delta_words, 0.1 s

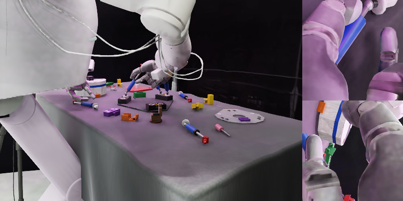R -63 153 1065, -87 47 12, -39 -53 -75, 35, tips -52 -75 197, -49 -117 196, -27 -78 95, -8 -80 90, 11 -87 79. L -248 226 1061, 79 47 -40, -44 -3 -90, 29, tips -50 76 193, -49 114 193, -30 81 94, -8 84 90, 10 90 79. Camera 267, 0 22 98, 100 0 0

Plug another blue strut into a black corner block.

R right 0 open 3t500500500i500500500 L right 1 down 6 near 1 tipaway 0 open 9t499497501i499503501
